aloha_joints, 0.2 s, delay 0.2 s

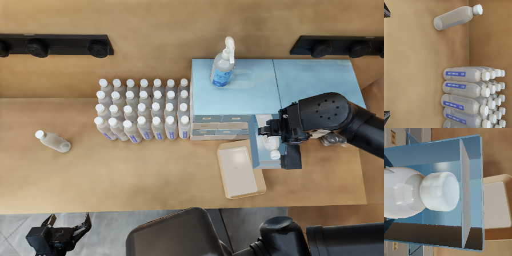R joints 167 -54 -154 -126 21 -39 38, 302 -410 306, 18 -7 -98, 28 96 -1, 52. L joints 57 12 43 -160 26 50 -27, 254 327 213, 78 -22 -58, -27 -96 -1, 107. Camera 158 -38 1029, 31 -14 -94, -30 -95 4
[1.001, 0.211, 0.744, -2.799, 0.459, 0.879, -0.478, 1.00, 2.918, -0.935, -2.690, -2.197, 0.361, -0.685, 0.671, 0.49]

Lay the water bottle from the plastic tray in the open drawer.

[1.001, 0.211, 0.744, -2.799, 0.459, 0.879, -0.478, 1.00, 2.744, -0.959, -2.488, -2.374, 0.560, -0.452, 0.648, 0.37]
